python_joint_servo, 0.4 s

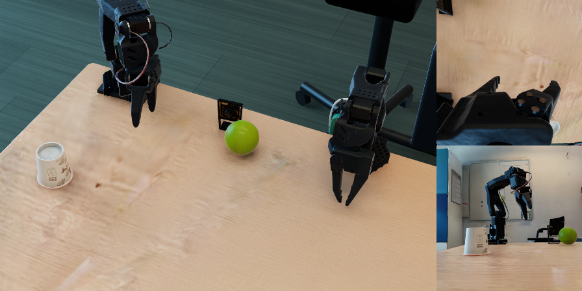R joints -44 -22 17 84 -34, 135 124 101, 14 13 -98, 98 10 15, 67. Camera 997 596 933, -68 -27 -68, -37 93 0
arm.servo_j([-0.762, -0.385, 0.296, 1.460, -0.601])
arm.gripper.move(0.067)

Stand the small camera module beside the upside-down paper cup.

arm.servo_j([-0.932, -0.339, 0.241, 1.502, -0.432])
arm.gripper.move(0.068)
